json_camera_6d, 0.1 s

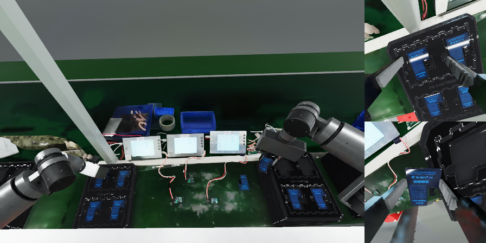R 365 166 740, -5 68 73, 91 34 -25, 50. L -356 220 759, 8 40 91, 96 22 -18, 67. Base. Camera 848, -1 -63 -78
{"right": {"position": [0.365, 0.166, 0.740], "rotation": [0.420, -0.654, 0.629, 0.906, 0.337, -0.255], "gripper": 0.050}, "left": {"position": [-0.356, 0.220, 0.759], "rotation": [0.272, -0.888, 0.370, 0.959, 0.219, -0.179], "gripper": 0.067}, "base": [0.000, 0.000, 0.000]}

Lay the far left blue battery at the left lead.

{"right": {"position": [0.317, 0.174, 0.743], "rotation": [0.486, -0.614, 0.622, 0.872, 0.393, -0.293], "gripper": 0.036}, "left": {"position": [-0.356, 0.220, 0.759], "rotation": [0.272, -0.888, 0.371, 0.959, 0.219, -0.179], "gripper": 0.067}, "base": [0.000, 0.000, 0.000]}
